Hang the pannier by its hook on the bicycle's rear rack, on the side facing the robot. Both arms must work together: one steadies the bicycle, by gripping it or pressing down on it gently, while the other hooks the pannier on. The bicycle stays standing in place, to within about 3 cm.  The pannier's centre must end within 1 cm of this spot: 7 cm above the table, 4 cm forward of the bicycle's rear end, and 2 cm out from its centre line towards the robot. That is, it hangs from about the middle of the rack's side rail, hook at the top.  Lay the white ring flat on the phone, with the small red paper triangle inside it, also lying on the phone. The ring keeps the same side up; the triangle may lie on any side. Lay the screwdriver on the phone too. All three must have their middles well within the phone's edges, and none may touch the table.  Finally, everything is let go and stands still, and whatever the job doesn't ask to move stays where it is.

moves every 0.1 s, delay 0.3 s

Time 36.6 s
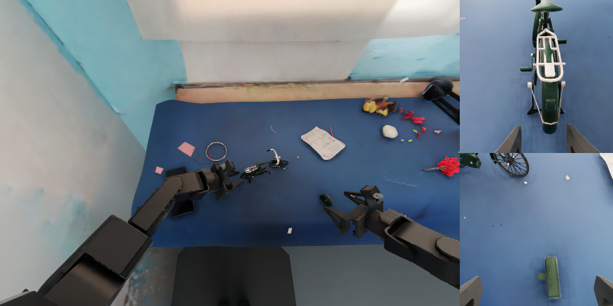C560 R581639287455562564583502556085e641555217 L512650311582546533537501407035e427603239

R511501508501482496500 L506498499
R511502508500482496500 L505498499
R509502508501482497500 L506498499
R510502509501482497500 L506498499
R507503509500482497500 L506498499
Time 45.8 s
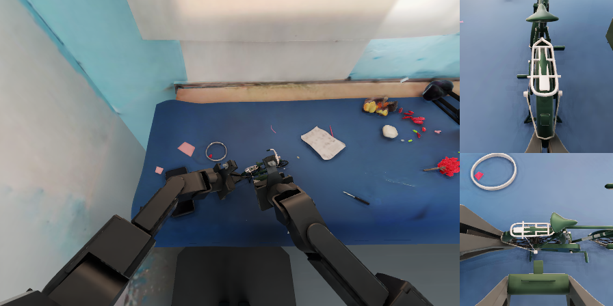C560 R525633302474570566593500537041e591603215 L514650311583545533537500407004e429604239

R497497503
R497497503
R497497503
R497497503
R497497503
R497497503
R497497503
R498497502
R499498501
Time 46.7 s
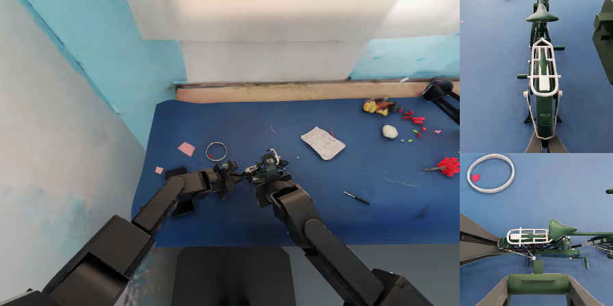C560 R525634304474570567593500536041e591604216 L514650311583545533537500407004e429604239

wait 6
R497500505
R494501508
R495500507
R497502504
R498505503
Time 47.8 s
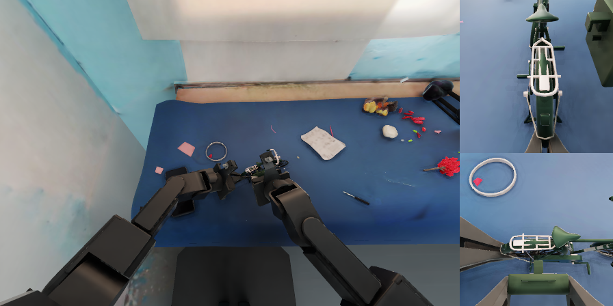C560 R524633306474570567593500536041e590604218 L514650311583545533537500407004e429604239

R498504503
R499503502
R500504501
R501506500
R500506500
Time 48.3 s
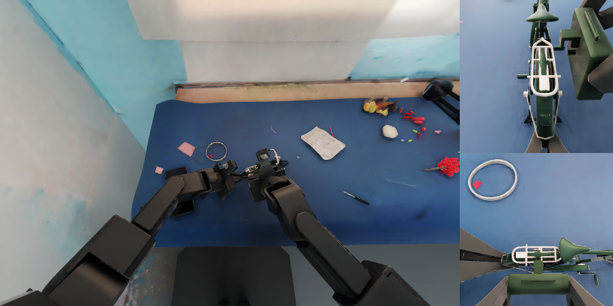C560 R522635308474570567593500536041e588605220 L514650311583545533537500407004e429604239

R500503500
hold
hold
hold
R499500500
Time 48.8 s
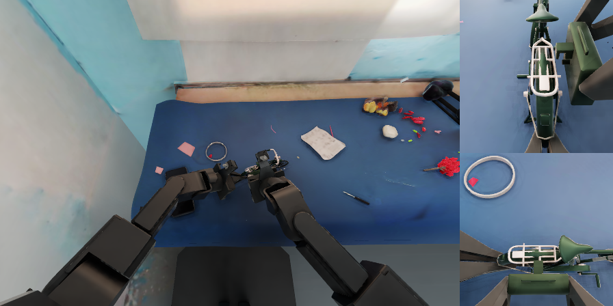C560 R522637308475570567593499536041e587605220 L514650311583545533537500407004e429604239

R499502499
R499503499
R499504499
R500505499
R500505498
R500504498
R500504498
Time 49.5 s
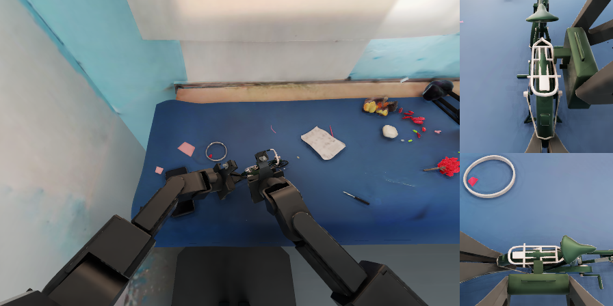C560 R522638309475570567593499536041e587605220 L514650311583545533537500407004e429604239

R500502498
R500501498
R500501498
R500501498
R500501498
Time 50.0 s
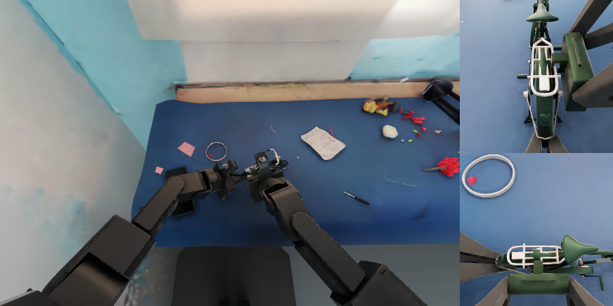C560 R522639309475569567593499536041e587605220 L514650311583545533537500407004e429604239

R500501498
R500501498
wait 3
R500500499499499500520
R500500499499499500520
R502499500500500500514
R502498501
R503498501
R503498501
R503498501
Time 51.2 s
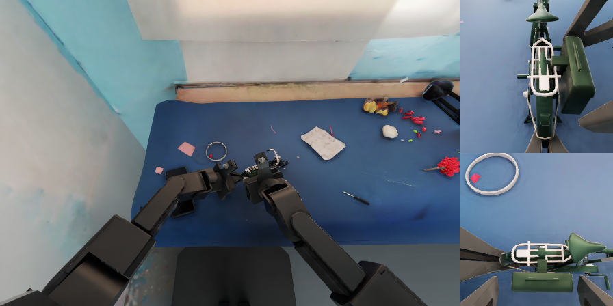C560 R521640308474570566593500537060e587605220 L514650311583545533537500407004e429604239

R505493495 L500499501501500500537
R508488488 L500499501500500500537
R514482483501500500495 L500499500500500501526
R522478480502499499495 L499500500500500501506
R532482484501496498492 L495495498
R537486488499493498492 L490492496
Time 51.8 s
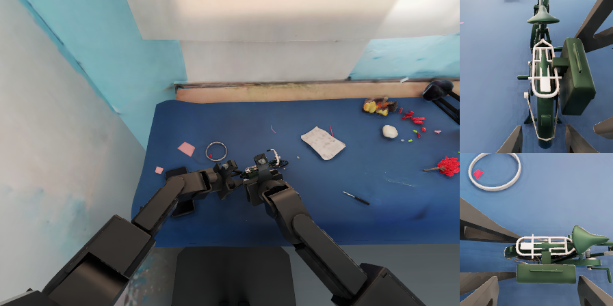C560 R521639305473571565593501537059e589604218 L514650311583545533537500407036e429604239

R538488495500494497492 L490489495
R538489497501495497492 L481489495
R535491494499494498495 L477487496
R542492494499493496500 L476485496
R544492496500493496500 L475486501500499502500
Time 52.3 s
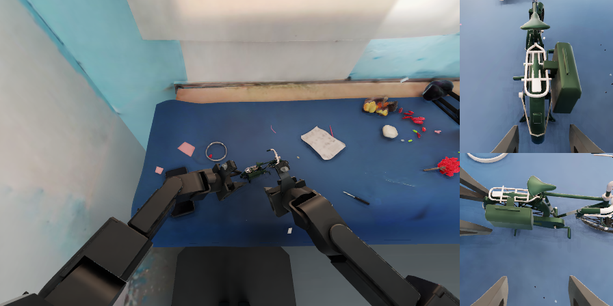C560 R535636298470574560589500546044e604596214 L513648309583545532536499407039e427603238

R542492495500493497500 L474487505499498505500
R540494494499493497500 L472487510499498506500
R542496495499494496500 L470486515499498507500
R543498497499494495500 L467488522498498509500
R544501496498494495500 L466485528499497508500
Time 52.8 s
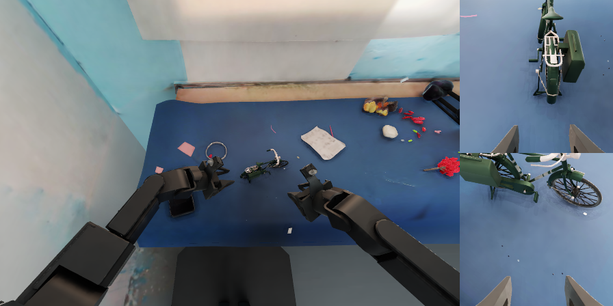C560 R552636294464577552582500557040e622583213 L502643309581550532538498407039e420601235

R532501498498497496500 L477487522501498505500
R533502499498497496500 L480495519499498507540
R533501497498495497500 L480500522496497510540
R547503498498495494500 L477498531496497511540
R551504500498495494500 L484502531496497510528
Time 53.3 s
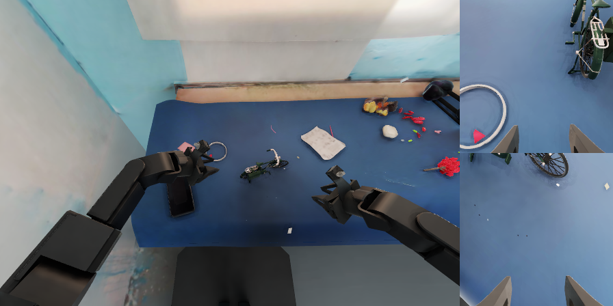C560 R567635292461580546576499565040e634568215 L490639317573560532541498409046e415598240

R547505500498495495500 L490508527496496509516
R546505501498496496500e510478504 L497512523495496509506
R547504503498496496500e508480505 L505512518496498507500
R548504506499496495500 L510509516497499505500
R548504505498496495500 L505510514497499506500
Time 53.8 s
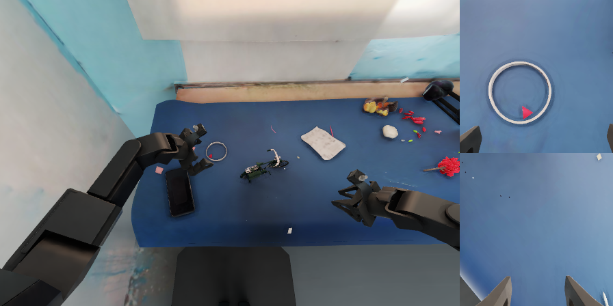C560 R584638289459583538567499574040e640556217 L481640330559574531547500412099e415595249

R546503506499496495500 L503508512498499505500
R542503505499497495500 L504505509498499503500
R535503502498497496500 L504504506
R524501503499498496500 L504503504
R521499504500498496500 L503502502
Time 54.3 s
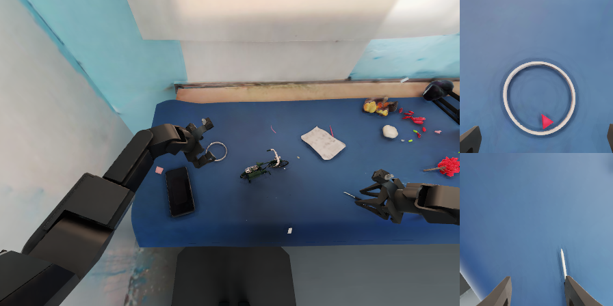C560 R602640290458585532561500579040e643550220 L483644336552580529549500413099e420595257

R517499502500497498500 L503501502
R519499503 L503500501
R519498503500499497500 L503500501
R516498502500498497500 L504500501
R512497503 L504500501
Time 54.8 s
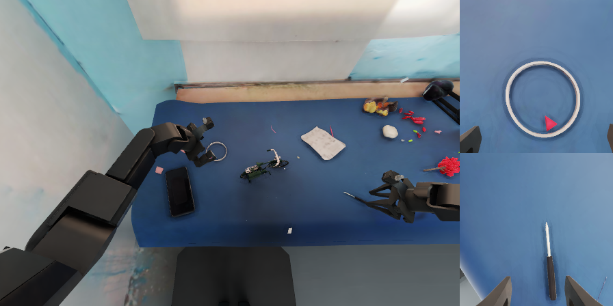C560 R610642290458586529557500582040e644548223 L483645337551581528550499413099e421595258

R511497503 L504500501
R511497502500499498500 L504500501
R513497502500498497500 L504500501
R512497503 L503499501
R508496502
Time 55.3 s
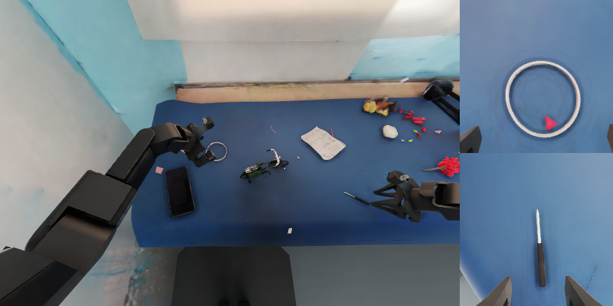C560 R614643290459587528556500583040e644548224 L483645337551581528550499413099e421595258

R506496502
R505496502
R505496502
R505496502
R505496502
R505496502
R504496502
R502497501
hold
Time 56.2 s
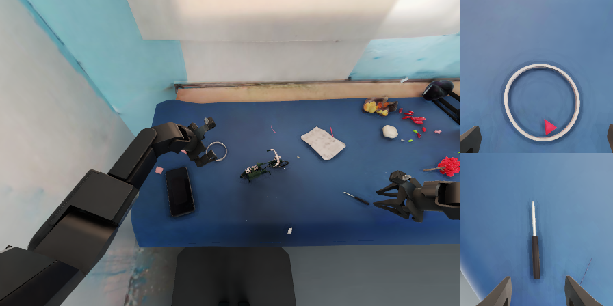C560 R617643290460588527555500583040e644548224 L484645337551581528549499413099e422595259

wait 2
R495503502 L507503505
R490507504500498500500 L514506509
R484511506500497501500 L519509508
R481514506500498502500 L516511505
R481514503 L509513502
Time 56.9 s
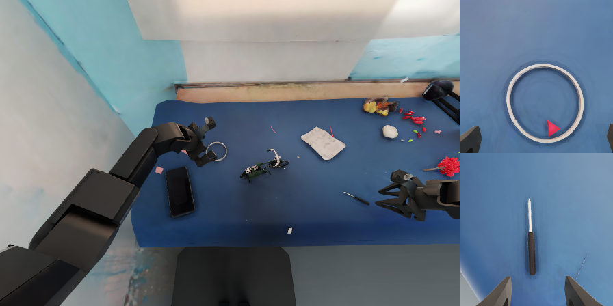C560 R618643291461588527554498584040e644548225 L485646339550582529550500413099e422595260

R487511502 L503511501
R492510502 L502507500
R494510502 L501505500
R493510502 L502505499
R493507501 L502503500
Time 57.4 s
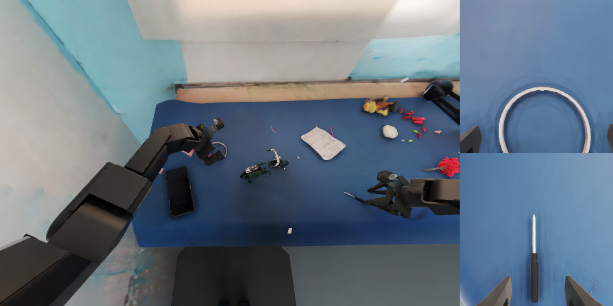C560 R613647293461588526552498586040e642553227 L490651341551581528549500413099e427595264

R493507501 L502501500
R494508500
R494508501
R494505500 L502499499
R495502501 L501499499
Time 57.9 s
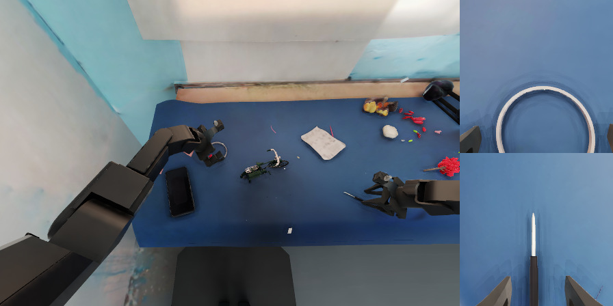C560 R612651293461589525552498586040e641555227 L490653341551582528550499413099e428594264

R495502501
R495502501
R495502501
R495502500
R495502500
R496501500
R496501500
R496501500
R497500500
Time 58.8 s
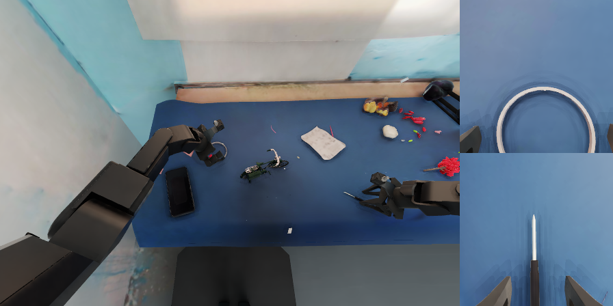C560 R612652293461588526552498585040e640557228 L490653341551581528550499413099e428594265

R498500500
R498500500
hold
R498500500
R498500500
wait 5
R499501500 L500501500
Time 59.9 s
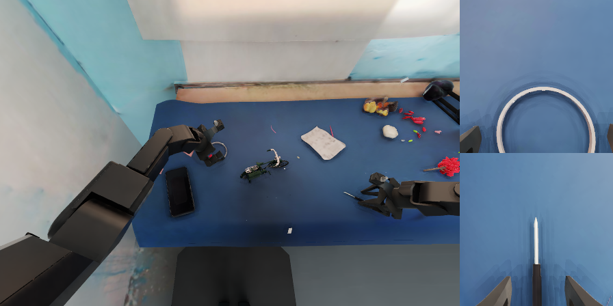C560 R611652293460588526552499585040e640557228 L490653341551581528550499413099e428594265

R500503499 L501503500
R500505498 L500505499
R500505498 L500507498
R500505499 L499507498
R500505500 L499507498
R501503500 L499505499
R501502499 L499503499
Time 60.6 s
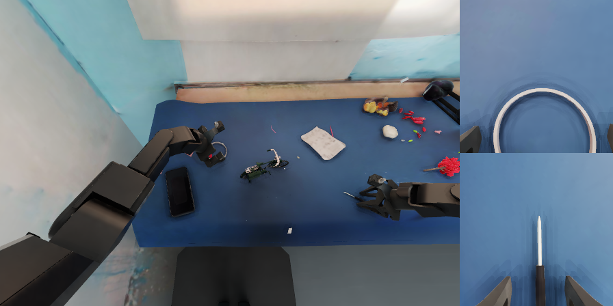C560 R611654293460588525552499586040e639558228 L491654341551581529549500413099e428594265

hold
hold
R500501499500499500495 L500501500499500501495
R500501499500499500495 L500501500499500501495
R501501500499500499492 L500500500500500501492
R501501500499501499492 L500500500500500501492
